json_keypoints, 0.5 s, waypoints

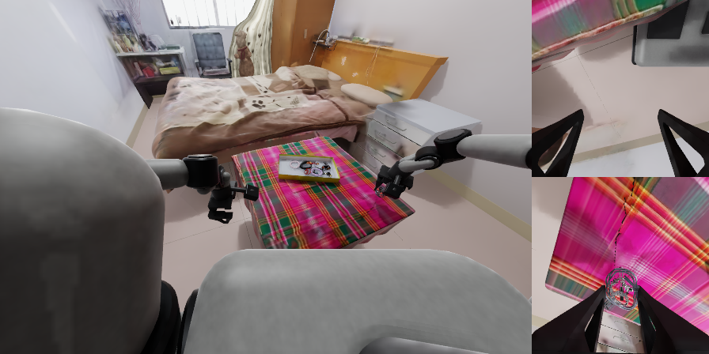R 432 -418 63, 1 0 -100, 61 79 0, 39. L 334 181 80, -4 -1 -100, -100 -1 4, 89. Base. Camera 68 57 535, 68 -1 -73, 0 -100 1
{"right": {"points": [431.8, -417.7, 183.2, 414.3, -441.5, 63.2, 450.6, -394.7, 63.3]}, "left": {"points": [338.8, 182.2, 200.4, 279.6, 180.6, 82.6, 388.8, 181.9, 78.3]}, "base": [0.0, 0.0, 0.000]}

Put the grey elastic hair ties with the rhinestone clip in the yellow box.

{"right": {"points": [500.0, -244.0, 181.7, 509.9, -249.6, 61.8, 522.2, -233.9, 63.8]}, "left": {"points": [338.9, 182.2, 200.6, 279.7, 180.6, 82.8, 388.9, 182.0, 78.5]}}
